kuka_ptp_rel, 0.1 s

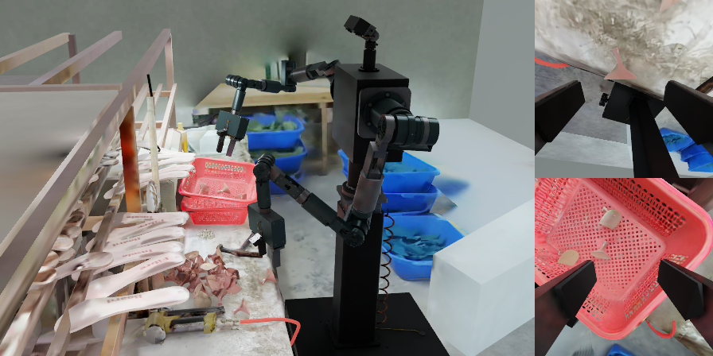R joints -37 26 42 -112 75 83 9, 469 -390 211, 30 18 -94, 53 -85 0, 63. L joints -95 -106 114 -117 11 132 -42, 357 291 82, -8 -4 -100, 38 -92 0, 80. Camera 516 1775 882, -10 -93 -34, -99 10 0

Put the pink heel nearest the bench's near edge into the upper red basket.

R: GRIP(64.3)
L: PTP_REL {A1 0.46, A2 0.19, A3 -0.13, A4 0.32, A5 -0.07, A6 -0.92, A7 0.15}
L: GRIP(75.6)
